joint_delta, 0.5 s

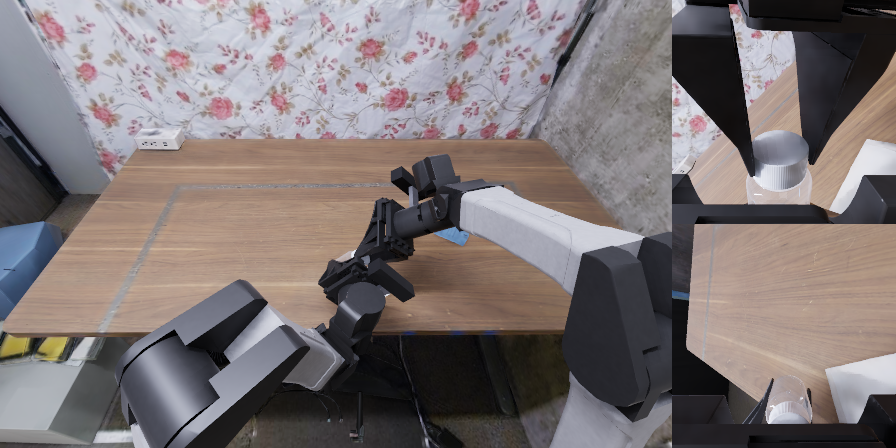R joints 14 111 87 -34 -38 24, 391 -29 126, 26 70 -66, 13 -71 -70, 32. L joints -47 113 44 57 -42 36, 398 22 74, 99 -6 -15, -15 -71 -69, 42. Camera 11 43 627, 69 -3 -73, -3 -100 1

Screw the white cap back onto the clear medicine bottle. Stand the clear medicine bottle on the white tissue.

R502524535421553717468 L500499501502492502458
